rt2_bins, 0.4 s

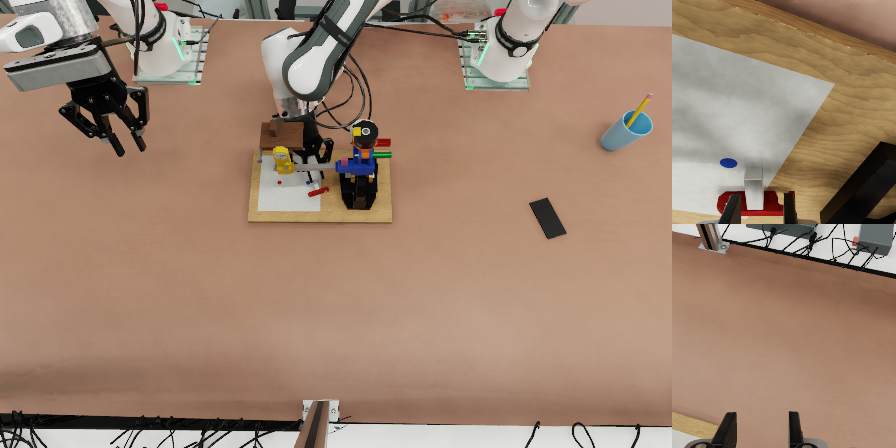R 509 -341 372, 54 17 -82, 27 -96 -2, 35. L 403 -32 50, 57 23 -79, -35 94 2, 30. Camera 840 27 936, -32 0 -95, -1 100 0

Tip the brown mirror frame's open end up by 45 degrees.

0 128 128 128 128 128 128 152 131 129 124 128 128 128 170
